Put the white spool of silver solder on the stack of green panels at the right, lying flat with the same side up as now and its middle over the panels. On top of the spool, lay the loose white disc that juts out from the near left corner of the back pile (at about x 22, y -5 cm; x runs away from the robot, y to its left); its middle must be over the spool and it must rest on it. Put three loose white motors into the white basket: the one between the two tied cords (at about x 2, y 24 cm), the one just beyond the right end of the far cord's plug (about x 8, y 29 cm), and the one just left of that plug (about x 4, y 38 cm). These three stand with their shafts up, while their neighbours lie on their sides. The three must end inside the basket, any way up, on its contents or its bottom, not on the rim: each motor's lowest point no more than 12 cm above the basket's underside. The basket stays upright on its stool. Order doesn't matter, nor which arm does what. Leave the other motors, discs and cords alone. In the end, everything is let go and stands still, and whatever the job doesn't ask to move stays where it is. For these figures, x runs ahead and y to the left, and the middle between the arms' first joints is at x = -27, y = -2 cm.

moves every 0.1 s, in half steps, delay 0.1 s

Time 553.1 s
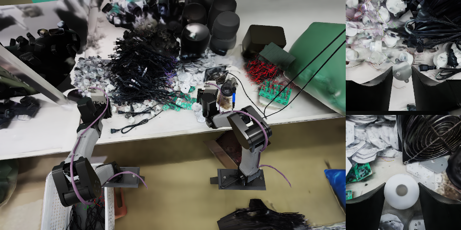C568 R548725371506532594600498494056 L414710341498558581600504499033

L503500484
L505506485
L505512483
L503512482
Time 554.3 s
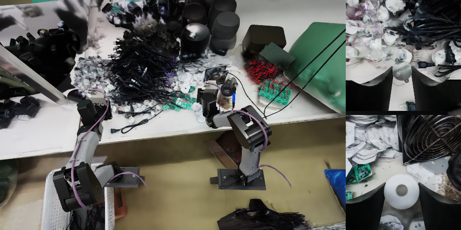C568 R548725371506532594600498495056 L415709339498557582600505499033

hold
R497488508502500500490 L480500476498488500490
R493474515506500501490 L461502453494478497490
R493474515506500501490 L464498460496480497490
R493462517508500501490 L454496460498474498490
R493450517510502502490 L448500449496470497490
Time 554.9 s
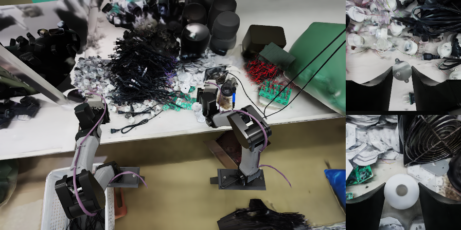C568 R547725372505532595600497495056 L412709333492559580600505506033

R493442519512502502490 L445502440495466495490
R495422517514504502490 L443498440497464495490
R498404514515504505490 L441498438497464495490
R500390512517506505490 L445502440495466495490
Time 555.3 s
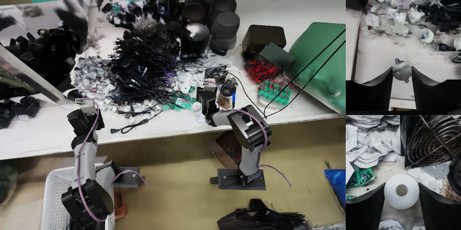C568 R547724373506533594600495496056 L404710323481562576598504521033

R504370513519508507490 L445502440495464493490
R507364509517510507490 L443502438495464493490
R511370506517512507490 L445500440497466493490
R515372505517516509490 L447500439497466493490
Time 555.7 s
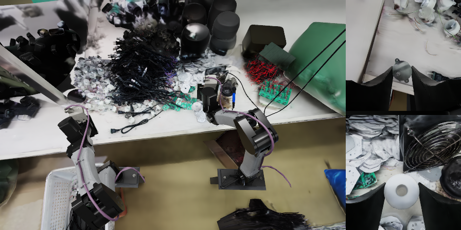C568 R548716373506534594600494495056 L395710312468566568592503539033

R520374501515518508490 L447502437497466493490
R520378499515518510490 L451500441499470496490
R527378498516522513490 L453500442499472496490
R535380498516526513490 L453504438499472494490
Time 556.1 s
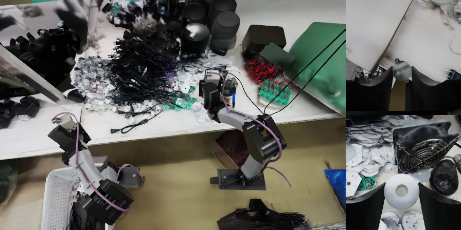C568 R550707372511536593599492491056 L386711301457569558582503558033

R539388498514528512490 L459504441501474494490
R545394499516530513490 L461508441501474494490
R547400499518532513490 L463512439501474494490
R547406497518532511490 L465516440501476492490
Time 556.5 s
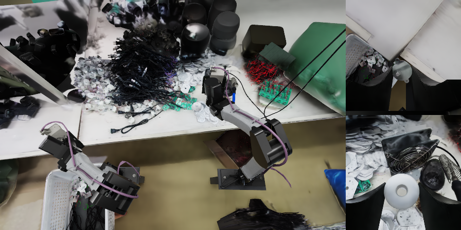C568 R555700370520539590598491482056 L378712289448570548569502572033

R549410498518532511490 L470524436501476492490
R551414496521532509490 L470528434501476492490
R551416496521532509490 L470528436501476494490
R553422496521532509490 L470530436503476494490
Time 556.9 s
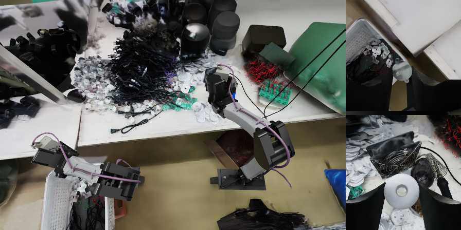C568 R561697370530539587595491471056 L372716277443573537556502583033

R553424496521532509490 L472532433503474494490
R553426496521532507490 L475536431505474495490
R553428496521532507490 L479538432505474497490
R553428496521532505490 L481542432505476497490
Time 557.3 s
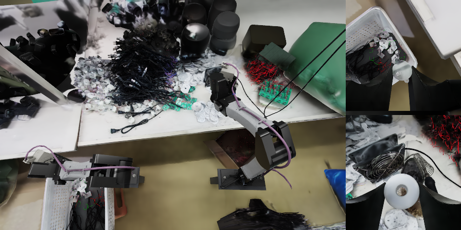C568 R568696370539539583592491461056 L367721264438574526540501592033

R554430495521532505490 L485544433505476495490
R541434495521526505490 L489532454505484497490
R539436494519526505490 L491532454505484497490
R543438495519528505490 L489536445504482499490
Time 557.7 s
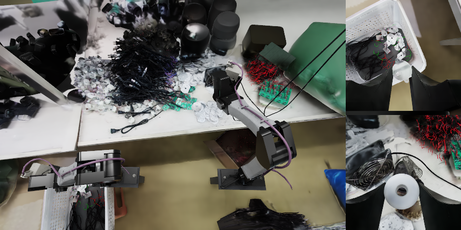C568 R574695369548538579587491452056 L365727253436575517526501596033

R549438496519530505490 L489546433504476499490
R541440497520526503490 L497538455507484497490
R539446494518526503490 L497538455507484497490
R542448493518528503490 L491538446506482499490
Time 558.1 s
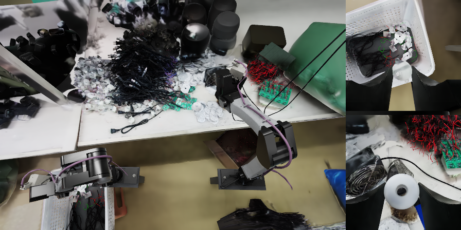C568 R580694369554537575582492444056 L363733243434575508514501599033

R550450494518530503490 L489546433505476497490
R541452497518526501490 L493536454507484497490
R541456497516526501490 L490532450504482499490
R541460495514526500490 L480532436504478503490
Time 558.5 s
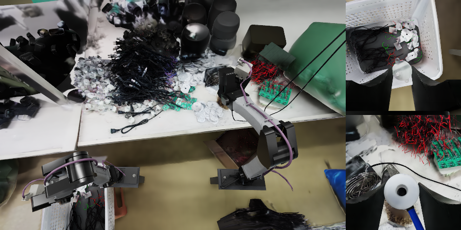C568 R585692368561536571577494437056 L362740234435576502503500600033

R547464496514530500490 L478540425504474503490
R539466496514526500490 L479526442502480502490
R539470496512526500490 L475524439501478504490
R541468495512528498490 L473530429501474504490
